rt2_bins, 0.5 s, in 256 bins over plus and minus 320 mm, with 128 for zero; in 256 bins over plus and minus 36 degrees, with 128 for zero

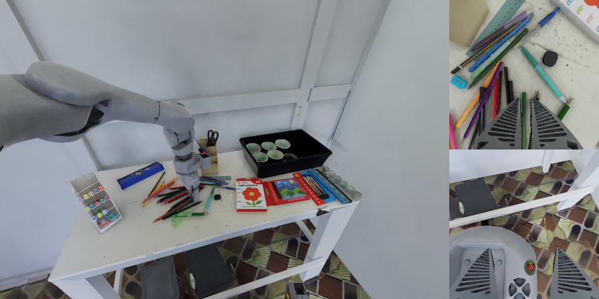R 242 -214 -280, 26 2 -96, 1 -100 -2, 119. L 561 154 16, 1 -3 -100, -79 -61 1, 18. Base. Camera 55 23 646, 81 0 -59, -1 -100 -1

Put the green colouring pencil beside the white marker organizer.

0 128 128 128 128 128 128 2 128 129 128 128 126 127 217 128 128 128
